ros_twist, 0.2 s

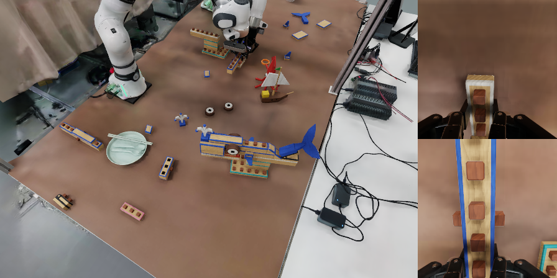R 426 -48 60, 0 18 -98, -100 -6 -1, 32. L 423 43 14, 0 -37 -93, 100 5 -2, 32. Camera 838 -1160 901, -28 50 -82, 88 48 -1

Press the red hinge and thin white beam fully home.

right_twist: {linear: {x: -0.007, y: -0.010, z: -0.020}, angular: {x: -0.01, y: 0.00, z: 0.00}}
right_gripper: {position: 0.001}
left_twist: {linear: {x: 0.000, y: 0.000, z: 0.000}, angular: {x: 0.00, y: 0.00, z: 0.00}}
left_gripper: {position: 0.000}
